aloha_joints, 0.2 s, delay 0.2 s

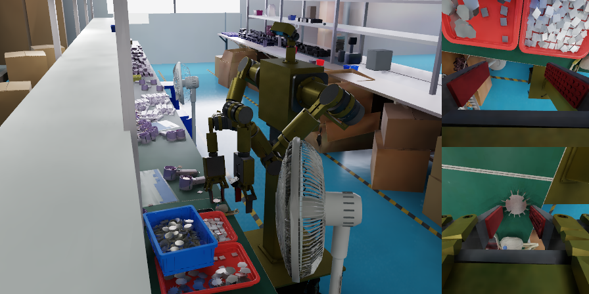R joints -60 115 -158 68 24 -87 -17, 379 72 16, 0 25 -97, -100 0 0, 45. L joints -126 -106 90 -109 25 144 10, 409 442 168, 0 2 -100, 2 -100 -2, 83. Camera 949 1676 891, -32 -88 -34, -94 34 0
[-2.203, -1.854, 1.564, -1.894, 0.432, 2.507, 0.172, 1.00, -1.047, 2.005, -2.765, 1.186, 0.418, -1.519, -0.292, 0.55]

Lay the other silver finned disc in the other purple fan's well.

[-2.212, -1.851, 1.560, -1.886, 0.429, 2.507, 0.171, 1.00, -1.029, 1.960, -2.740, 1.312, 0.422, -1.614, -0.235, 0.51]
